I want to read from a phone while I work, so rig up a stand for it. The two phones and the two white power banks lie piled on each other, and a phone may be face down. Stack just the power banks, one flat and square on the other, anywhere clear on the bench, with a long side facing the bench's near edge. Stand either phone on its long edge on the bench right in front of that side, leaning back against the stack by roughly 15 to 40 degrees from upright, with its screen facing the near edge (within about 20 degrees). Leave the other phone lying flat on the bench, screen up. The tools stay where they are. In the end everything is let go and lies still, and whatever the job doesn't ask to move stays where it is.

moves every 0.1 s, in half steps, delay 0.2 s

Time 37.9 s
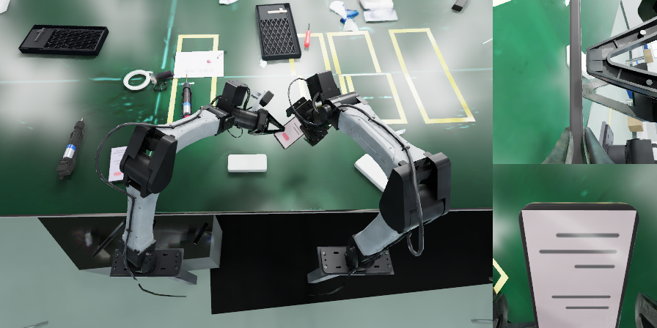C562 R532672376472587541559549436086 L520676373594534494529414458008

R613528434488432471500 L352450499531508510493
R616546428486418467500 L327450507539508517493
R612554422486410467500 L321462505541508521493
R606558418484404467500 L326476495538512525493
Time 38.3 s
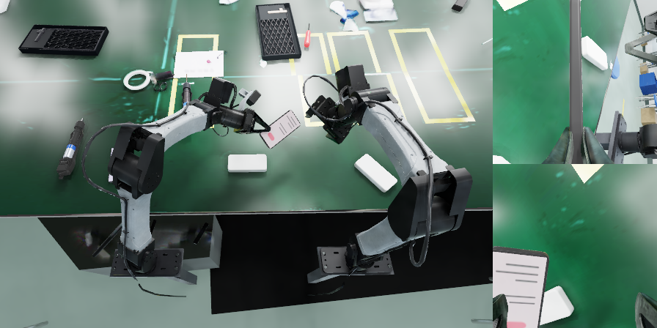C562 R548669373474589538575543449086 L506675375591541497535419452008

R604562417484402467500 L330480491538512527493
R604564419482402467505 L330478489538514529493
R606568420480402468505 L330472489540514527493
R608568420480402468500 L330472487538514527493
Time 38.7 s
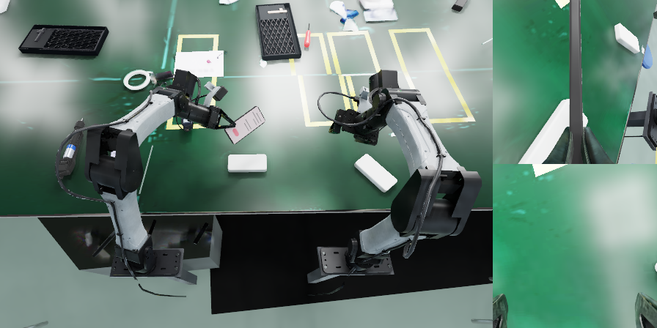C562 R567674366479594527595527483087 L478676379584553503545433441008

R610566420480402468500 L331476485536514529493
R604562421480406470500 L339488484528516526493
R598558425480410470500 L347496485524516526493
R571548435482426479500 L385494481519516519493
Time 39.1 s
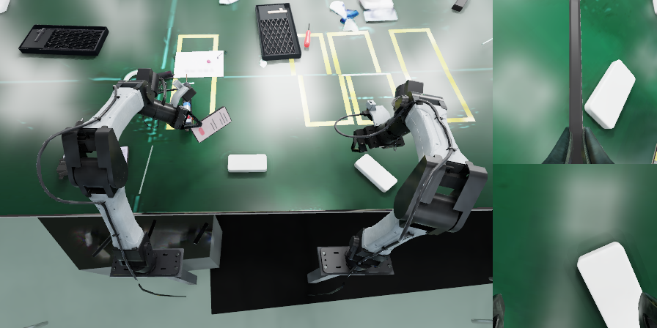C562 R586682359487598517597508524090 L450677381575565511553450431008

R548538447483442487500 L419500480511514513493
R521526459484462495500 L462508473500512506493
R504522466486478501500 L488510469492510499493
R494518467486490505500 L500506474492506495493
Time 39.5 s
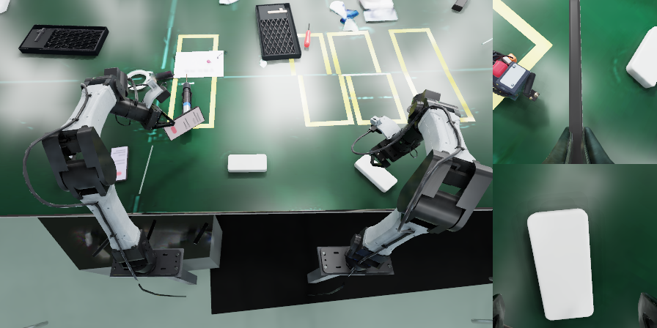C562 R599687354497599511584497555090 L430677382567572517556466424008

R490518467485496507500 L502502476492504493493
R491518465485500509500 L504500478490504493493
R489518465485502509500 L504500478490502493493
R489518465485502509500 L506500478490502493493
